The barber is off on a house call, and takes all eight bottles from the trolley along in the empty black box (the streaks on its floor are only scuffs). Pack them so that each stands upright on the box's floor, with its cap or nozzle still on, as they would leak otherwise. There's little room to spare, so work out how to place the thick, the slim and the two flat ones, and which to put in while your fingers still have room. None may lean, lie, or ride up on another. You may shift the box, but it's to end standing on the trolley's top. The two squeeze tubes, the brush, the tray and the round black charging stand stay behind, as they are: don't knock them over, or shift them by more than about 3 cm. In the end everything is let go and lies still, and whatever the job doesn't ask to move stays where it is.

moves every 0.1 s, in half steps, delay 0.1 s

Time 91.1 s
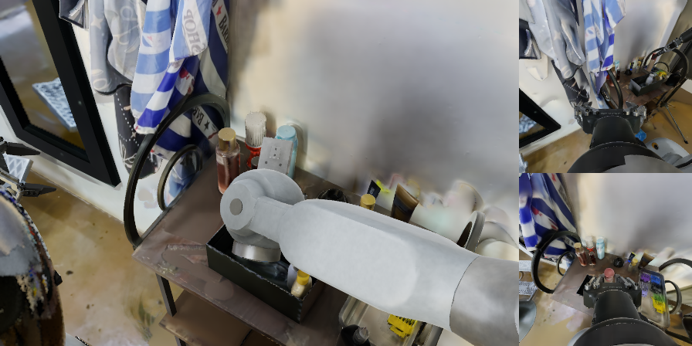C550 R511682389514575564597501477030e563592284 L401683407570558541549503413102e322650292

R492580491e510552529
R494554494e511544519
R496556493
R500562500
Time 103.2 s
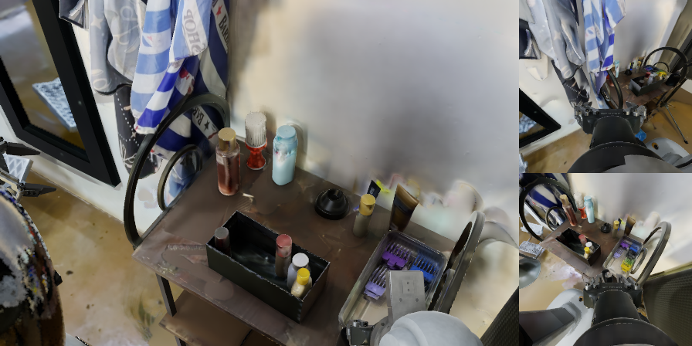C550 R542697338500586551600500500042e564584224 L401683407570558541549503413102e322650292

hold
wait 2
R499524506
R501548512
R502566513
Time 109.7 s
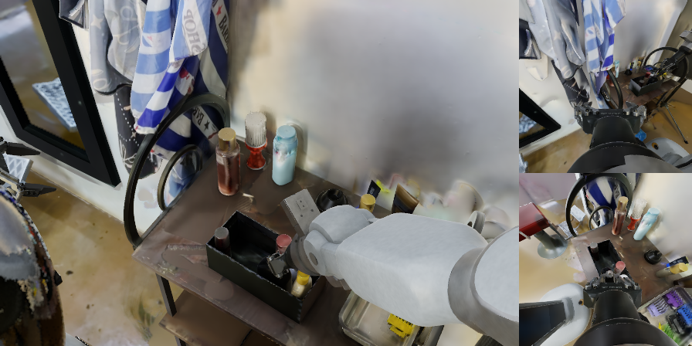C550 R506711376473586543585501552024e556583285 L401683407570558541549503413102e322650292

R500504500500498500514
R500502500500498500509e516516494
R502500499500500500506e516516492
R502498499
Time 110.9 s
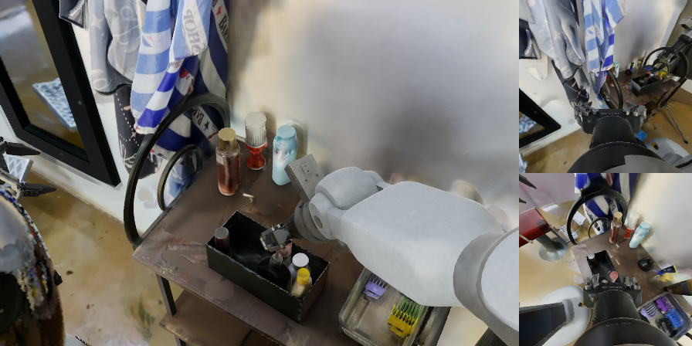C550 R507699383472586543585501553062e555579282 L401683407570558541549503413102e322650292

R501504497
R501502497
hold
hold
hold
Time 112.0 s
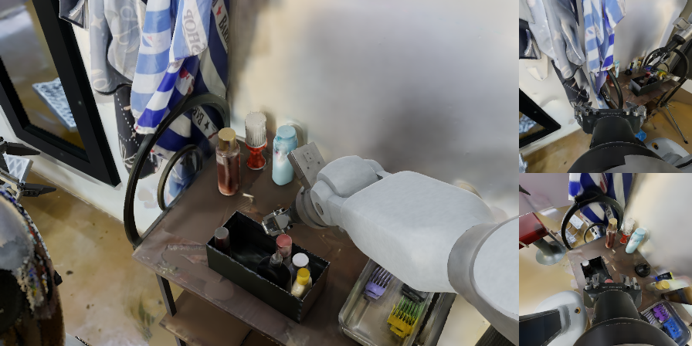C550 R508698395472583548586499551063e556585288 L401683407570558541549503413102e322650292

R512484670523512509500e496578573
R515488668522512512500e491586573
R522490659521516513500e489588567
R525494639519518511500e486584558
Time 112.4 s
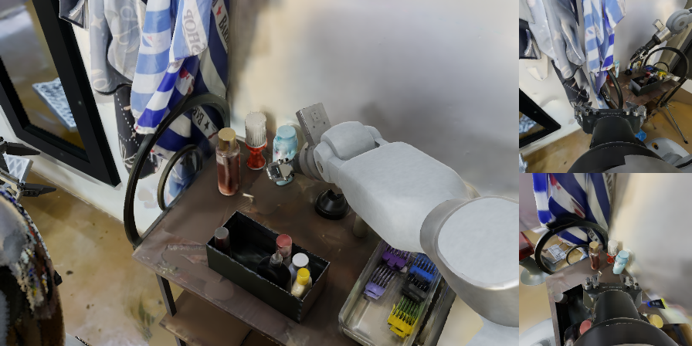C550 R511696428472573562590498544063e555600302 L401683407570558541549503413102e322650292

R525498613517516511500e485574546
R521502582511512509500e486560533
R513502549506508506500e490538521
R504500521e494514509
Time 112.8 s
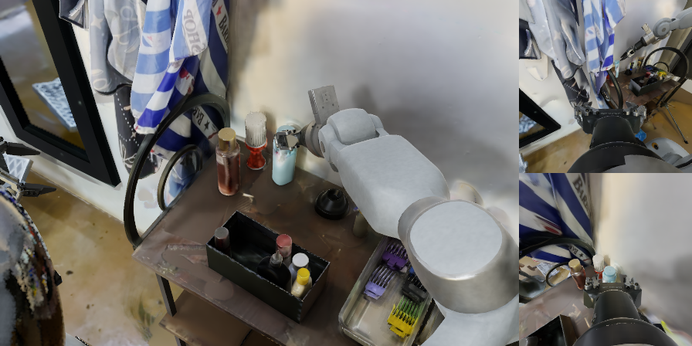C550 R515695448474565572594500535063e553613310 L401683407570558541549503413102e322650292

R499498506
hold
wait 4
R493520514
R487540528
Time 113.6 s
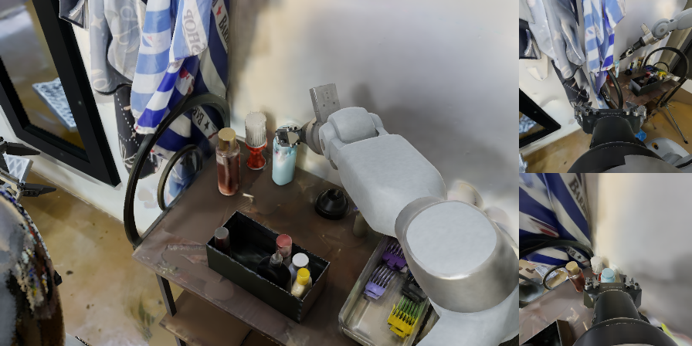C550 R516696450474564572594500534063e552616311 L401683407570558541549503413102e322650292

R488546525
R494534521e491546516
R502516513500500500466e501536504
R497508507501500504466
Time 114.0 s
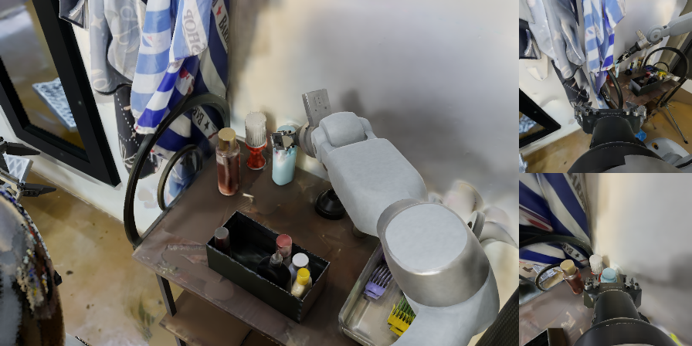C550 R513703454474564572594500534058e548622315 L401683407570558541549503413102e322650292

R501500504501500502476
R501500502500500500486
R498482494500500500486
R497466488500500500486
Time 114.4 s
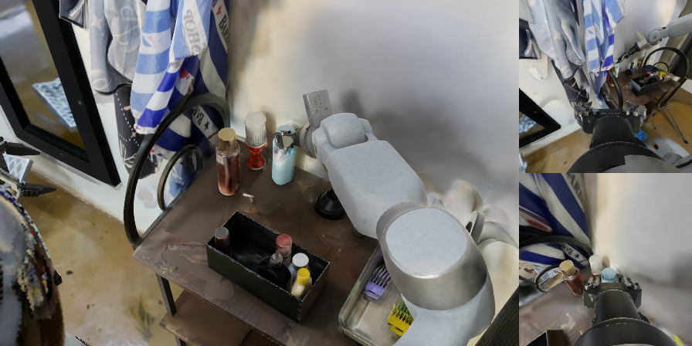C550 R513703455473564572594501534044e549623315 L401683407570558541549503413102e322650292

R488440467503496501490
R482426447502492499490e544458451
R471428428500486500490e549456441
R463432419501482502490
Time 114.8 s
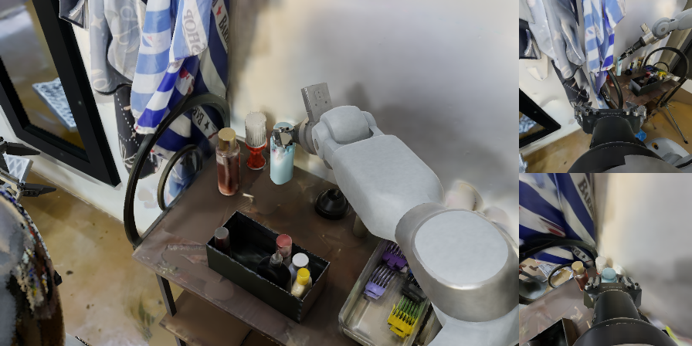C550 R511693446471564571593500538044e555617309 L401683407570558541549503413102e322650292

R468448423501484502490
R472458432501486502490
R473464438500486500490
R475462440500486500490
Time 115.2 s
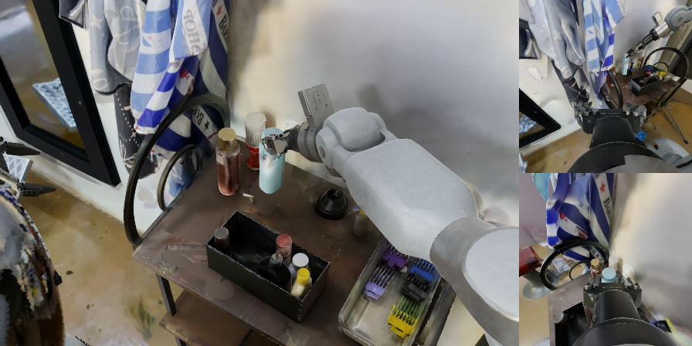C550 R504684432463564567588501548044e562609298 L401683407570558541549503413102e322650292

R477460441503486501490
R477464441503486501490e511458459
R476462439501488502490e507454460
R478462438500488500490
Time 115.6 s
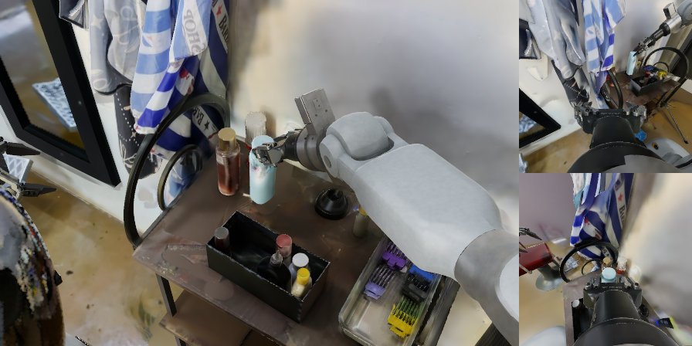C550 R500678421457564564583501555044e565603291 L401683407570558541549503413102e322650292

R480462441500488500490
R477456433502488499490
R472444425502486499490
R473446434501488502490e497454449
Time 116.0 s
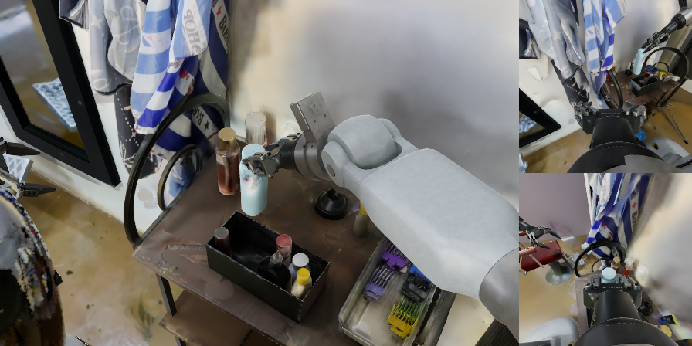C550 R495671408452564560578501562044e566597283 L401683407570558541549503413102e322650292

R481452453503494501490e492454460
R494476477
R500490493
hold
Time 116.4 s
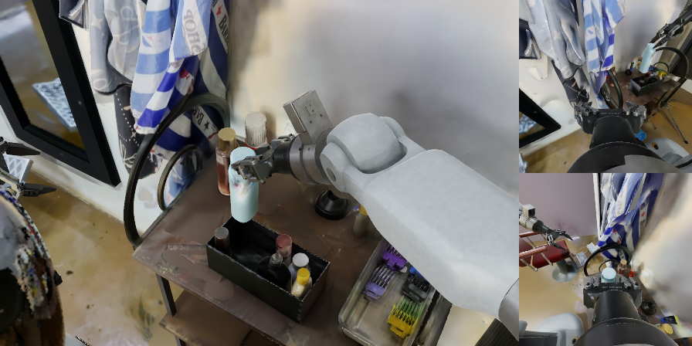C550 R491662398448564557575500567044e566590275 L401683407570558541549503413102e322650292

hold
R503496501
R501496502
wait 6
R502526499
R501554497
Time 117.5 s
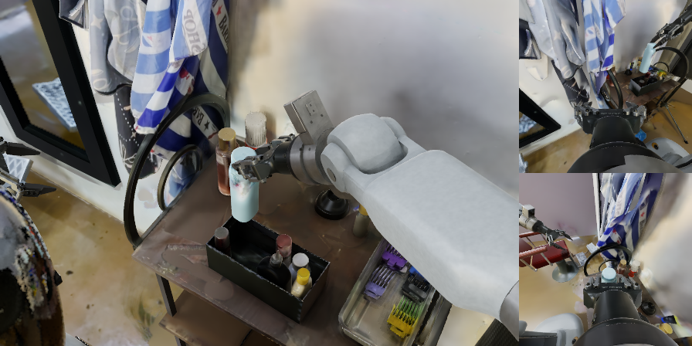C550 R491663398449563558575500566044e566590275 L401683407570558541549503413102e322650292

R500578493
R497580492
R498564494
R497564495
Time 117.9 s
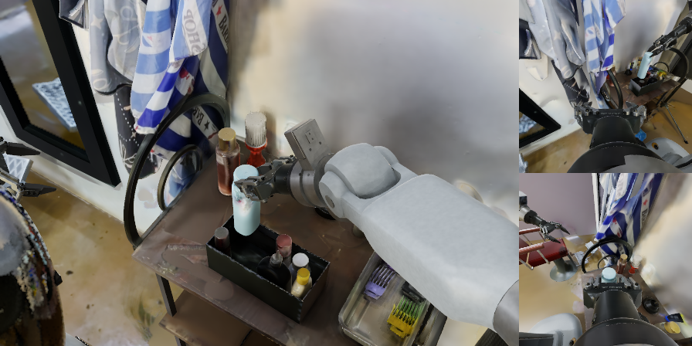C550 R492674398449563558575500566044e568595277 L401683407570558541549503413102e322650292

R496568498
R491576501
R486572507
R481562515
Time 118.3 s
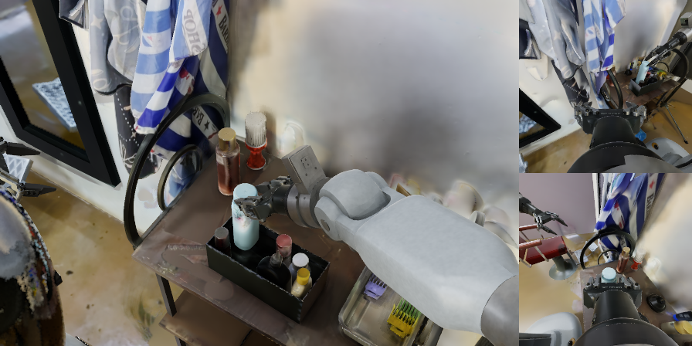C550 R491688398449563558575500566044e569601282 L401683407570558541549503413102e322650292

R481554518
R484544516
R488538511
R493530504
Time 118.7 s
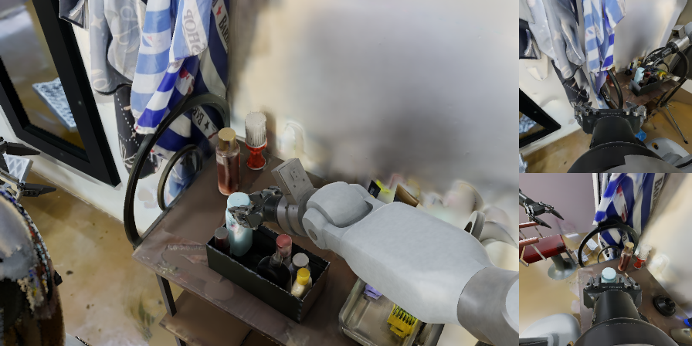C550 R487697401449563558575500566044e567606288 L401683407570558541549503413102e322650292

R497526502
R498518501
R498512501
R497506499500500500514
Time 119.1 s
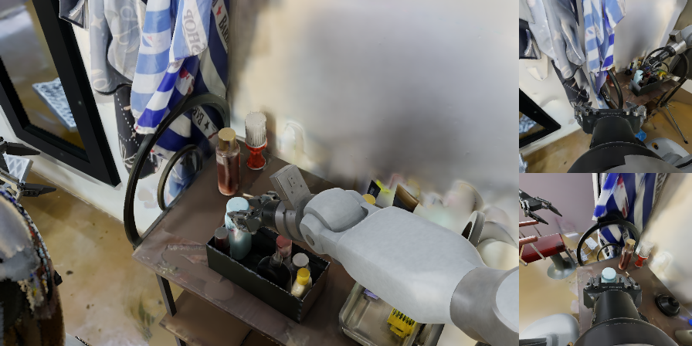C550 R487702402449563558575500566044e567608290 L401683407570558541549503413102e322650292

R497506499500500500509
R497502499500500500506
R498502497
R498490497
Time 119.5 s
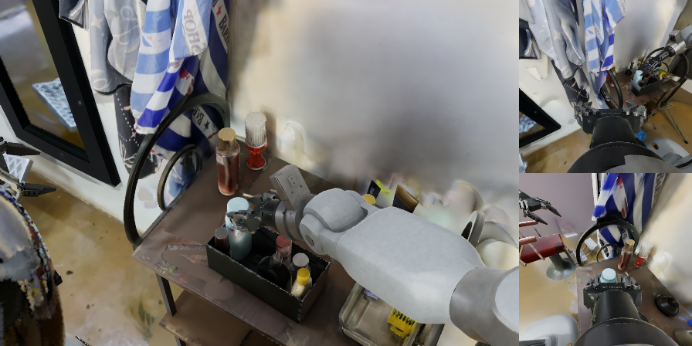C550 R487702402449563558575500566052e567608290 L401683407570558541549503413102e322650292

R498476497
R499462498
R498458497
R498474497
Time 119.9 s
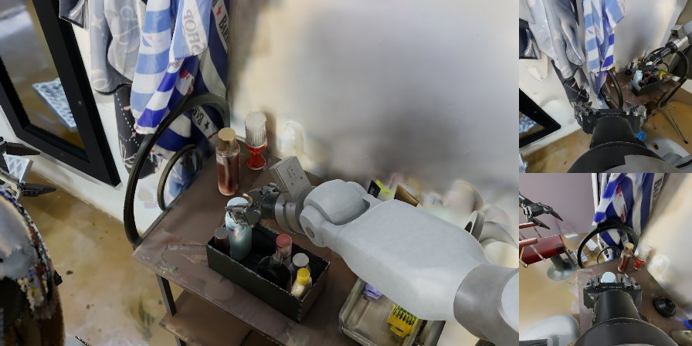C550 R487696402449563558575500566052e567606289 L401683407570558541549503413102e322650292

R498494497
R498506494
R499506496
R501506497
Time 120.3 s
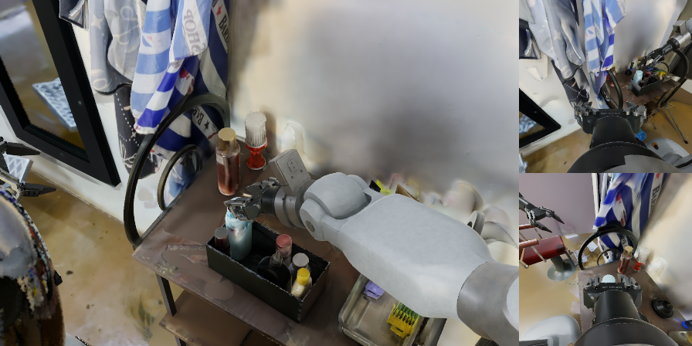C550 R487693402449563558575500566052e567604288 L401683407570558541549503413102e322650292

R501504497
hold
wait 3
R510502508497504499500e498498501
R538506525496516501500e497498502
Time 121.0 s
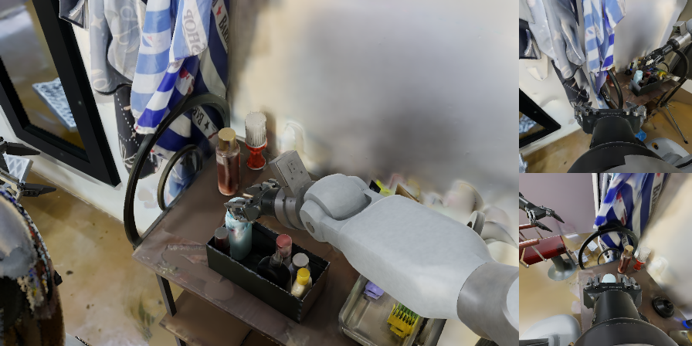C550 R487694402449564558575501566052e567604288 L401683407570558541549503413102e322650292

R577508547494534499500e497496502
R613516554492548498500e497492502
R639518554489554498500e495490503
R660526542485560496500e495492503
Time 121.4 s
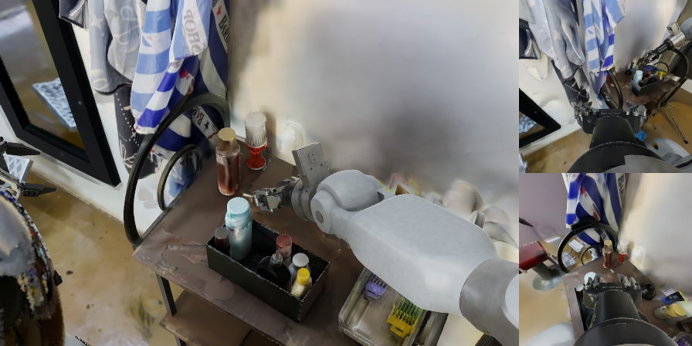C550 R505697410466567566590505543052e566603288 L401683407570558541549503413102e322650292

R667526528484562494500e495492503
R660526506483558492500e493490504
R646524492483554492500e493490504
R622518481485544496500e495492503
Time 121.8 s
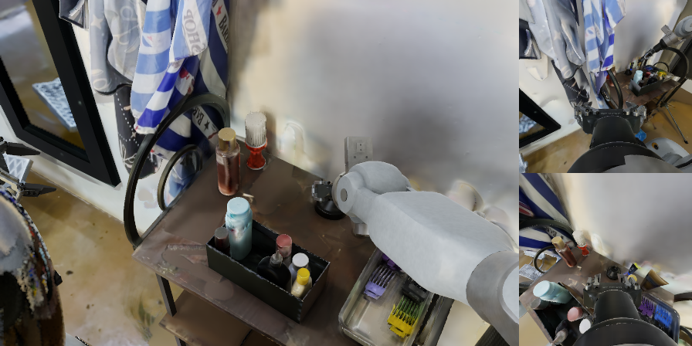C550 R539703413498577564600504499052e566602288 L401683407570558541549503413102e322650292

R588514480486532497500e497494502
R557506488492520498500e497496502
R520498501499508498500e497498502
R504498502
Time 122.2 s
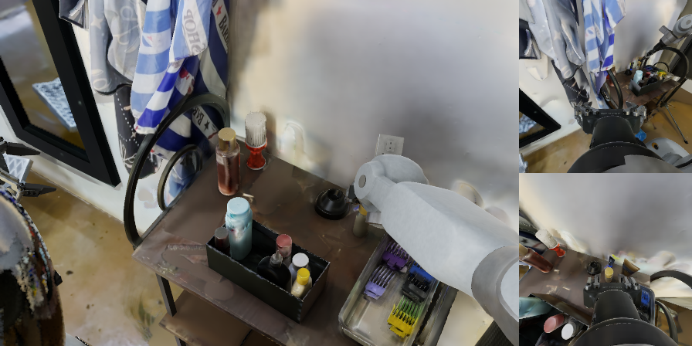C550 R556706409512582557598501478052e565601289 L401683407570558541549503413102e322650292

R497496502
R495498503
R498496504
R498496504
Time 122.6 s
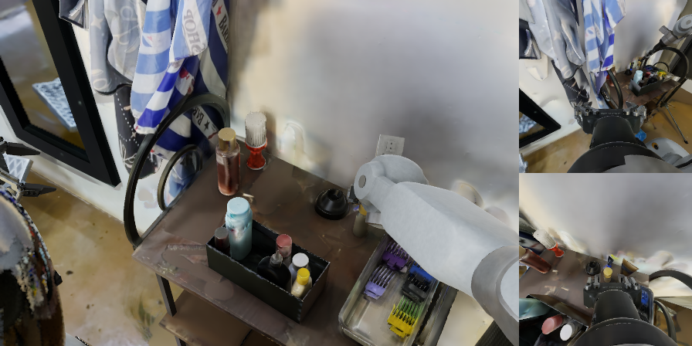C550 R556706409512582556597501478052e565601289 L401683407570558541549503413102e322650292

hold
hold
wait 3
R502524513
R504548524
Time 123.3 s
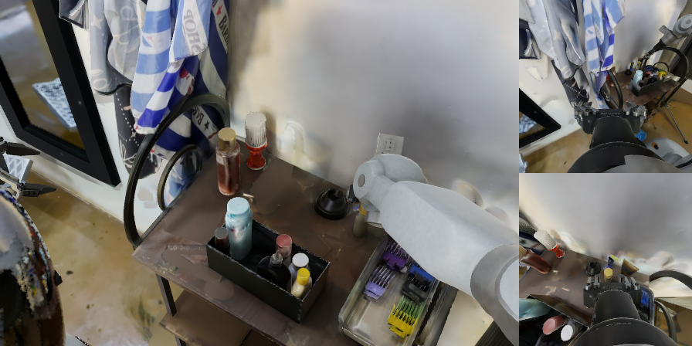C550 R556706410513581557597501478052e565601289 L401683407570558541549503413102e322650292

R502552518
R504542514
R504522509500500500463
R501514502498500501463
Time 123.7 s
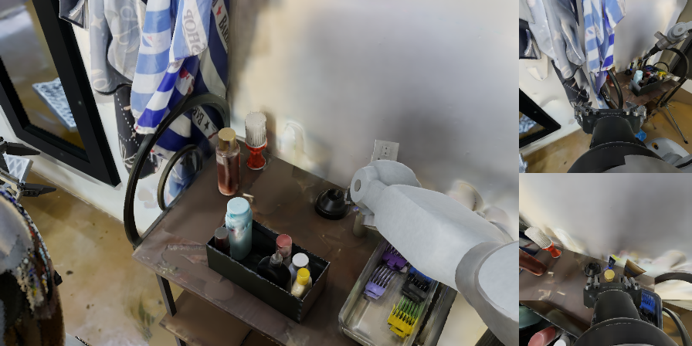C550 R556714414512581557597501478047e564606294 L401683407570558541549503413102e322650292

R502504499500500500473
R502504499500500500487
R498482497500498500487
R495460496500498500487
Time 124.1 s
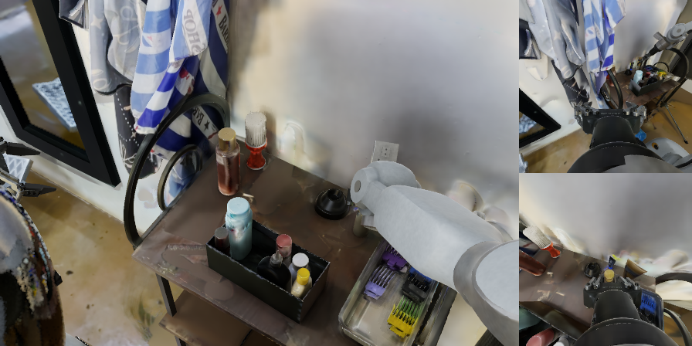C550 R556715414512581557597501478029e564606294 L401683407570558541549503413102e322650292

R491422497500494500490
R482398495500490500490
R467388491503484501490
R451392484503482501490
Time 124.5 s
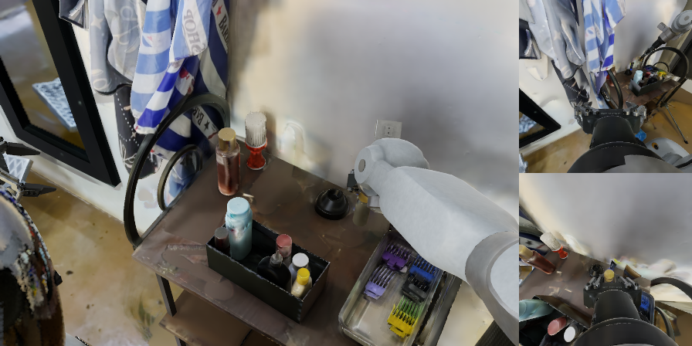C550 R553700413509582557599501483029e563598290 L401683407570558541549503413102e322650292

R430414474500480500490e478428467
R412428469502478499490e470428472
R417460466501480497490
R426482468500482500490
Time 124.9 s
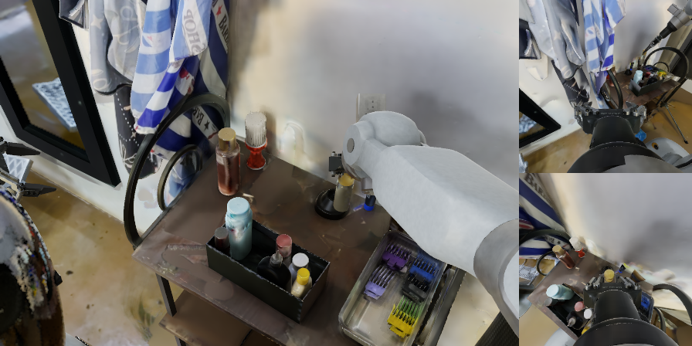C550 R539683408501581558600500497029e559586283 L401683407570558541549503413102e322650292

R430492470498484501490
R453492481500490500490e478468496
R452494482500490500490e474466498
R443500476499488498490
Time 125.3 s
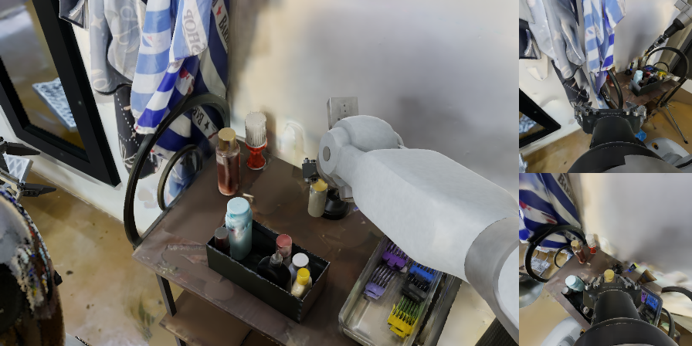C550 R526681403495581558600501507029e557581282 L401683407570558541549503413102e322650292

R428502471500484500490
R451500480500490500490
R451498480500490500490
R440496478500488500490e481478501
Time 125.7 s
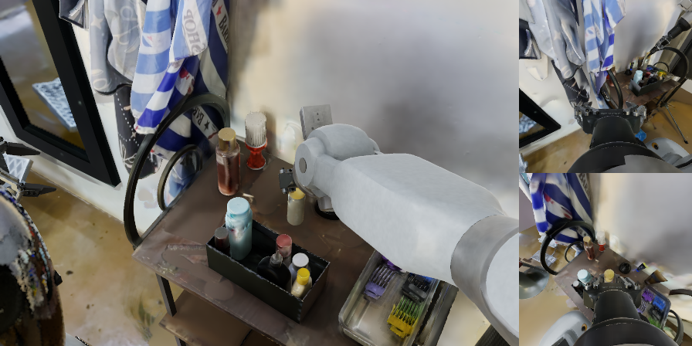C550 R516681399491582557599501514029e554578281 L401683407570558541549503413102e322650292

R426498472500486500490e477476501
R453498481500490500490
R456492481500492500490
R451486480500492500490
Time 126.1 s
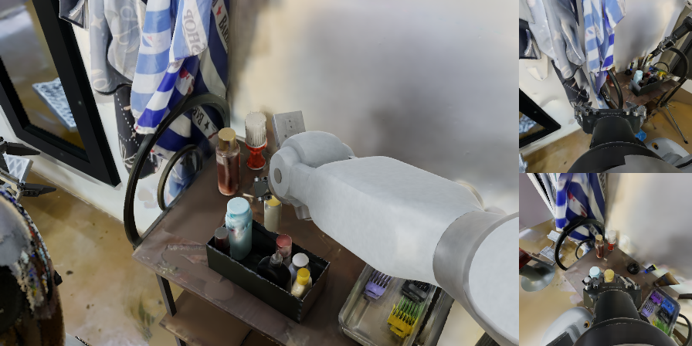C550 R505681395487582556598501522029e551575282 L401683407570558541549503413102e322650292

R445484479500490500490
R458488484500494500490
R472492490500496500490
R465482487502494499490
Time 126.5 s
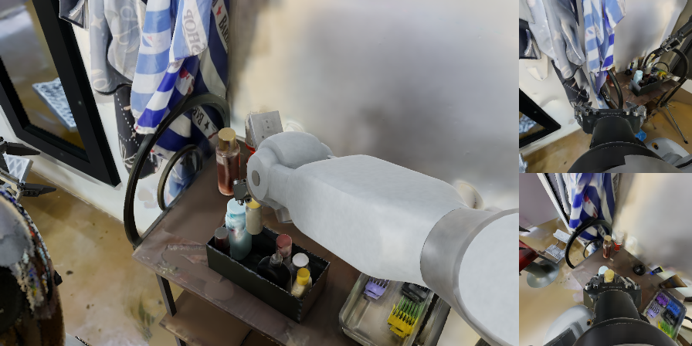C550 R495678391484582555596501527029e549572281 L401683407570558541549503413102e322650292

R455470482502494499490
R468476488
R489492495
hold
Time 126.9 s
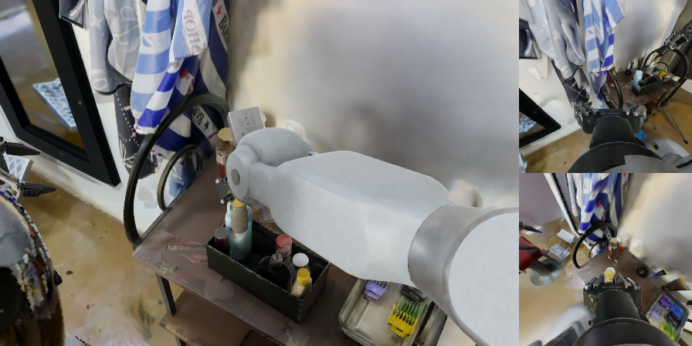C550 R489674389483581556596500529029e546570280 L401683407570558541549503413102e322650292

hold
R499526498
R499552498
R497574492
R497576492
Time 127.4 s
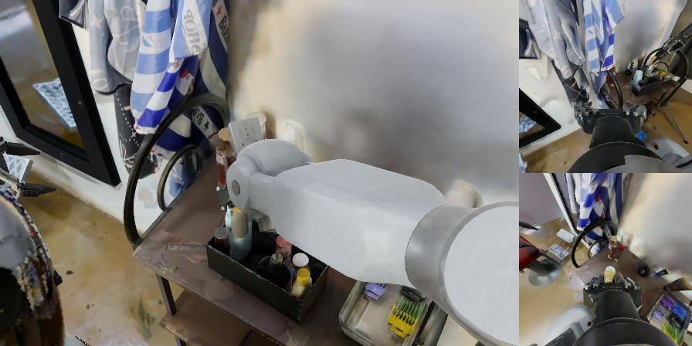C550 R489678390483581556596500529029e547571282 L401683407570558541549503413102e322650292

R497560495e529546529
R497560495e533554528
R496562498
R495570496
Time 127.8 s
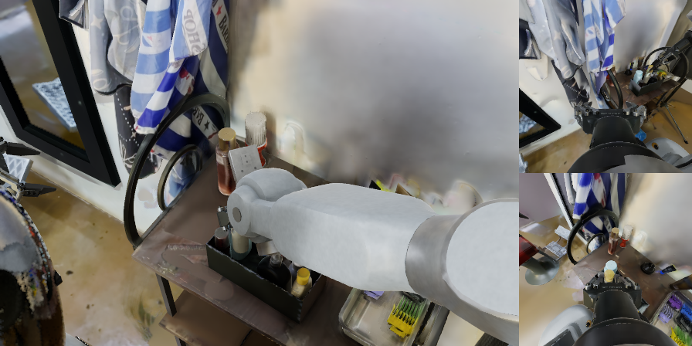C550 R489693389483581556596500529029e551581290 L401683407570558541549503413102e322650292

R494570494
R491564494e524562529
R489558495e528568524
R488544496
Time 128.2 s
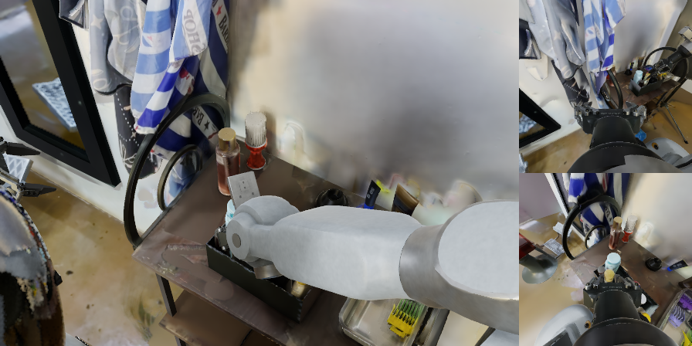C550 R488705389483581556595499530029e553589296 L401683407570558541549503413102e322650292

R491534501
R497526502e516540509
R500524500e521544503
R500514500
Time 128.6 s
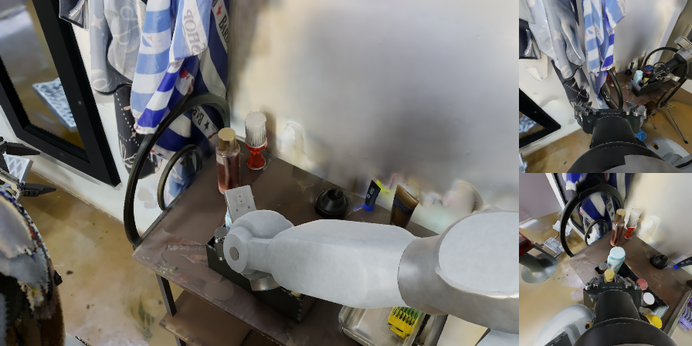C550 R486713388483582555595500530029e556598299 L401683407570558541549503413102e322650292

R501506502
R501504502498500501514
R501502502498500501510e517526493
R502500499500500500507e521530491
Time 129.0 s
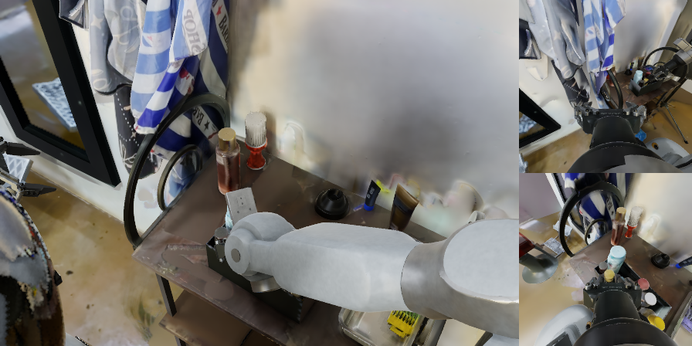C550 R486714388482582555595500530034e558601299 L401683407570558541549503413102e322650292

R500498500
R498472501
R499448506
R498418530501500502520e502474482
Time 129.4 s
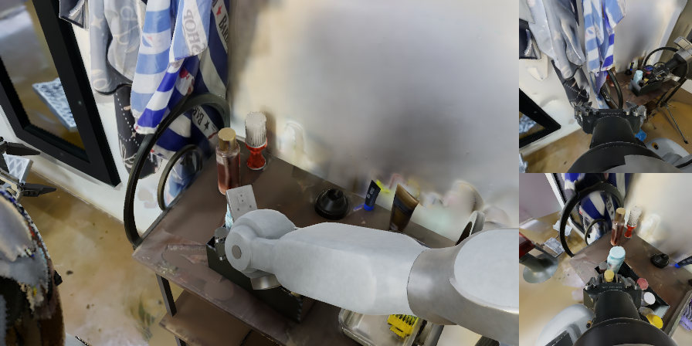C550 R486711388482582555595501530038e560602298 L401683407570558541549503413102e322650292

R499404546501500502520e494470487
R502406564504502499513
R502420564
R498456537
